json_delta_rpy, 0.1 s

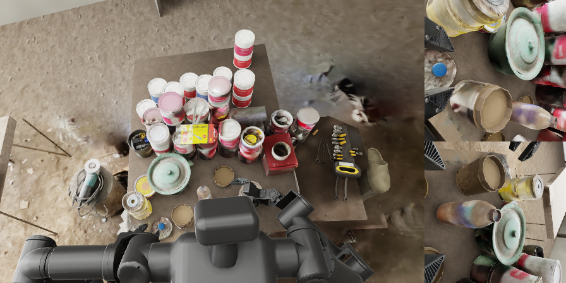R 289 -27 185, 19 80 -57, 97 -23 0, 108. L 153 298 135, 68 -37 -63, -47 -88 2, 55. Camera -44 13 1443, 43 1 -90, -2 -100 -2

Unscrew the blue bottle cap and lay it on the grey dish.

{"done": true}
